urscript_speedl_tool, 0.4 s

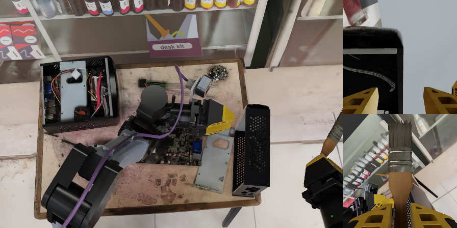R 266 691 149, 3 45 89, 77 56 -31, 13. L 129 877 287, 100 0 -10, 0 -100 0, 41. Camera 1053, 0 95 33, 100 0 0

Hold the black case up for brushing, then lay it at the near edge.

speedl(in_tool([0.000, -0.002, -0.001, 0.00, -0.01, -0.01]), a=5) # right
rq_move(255) # right
speedl(in_tool([-0.001, 0.014, 0.048, 0.00, 0.00, 0.00]), a=5) # left
rq_move(145) # left
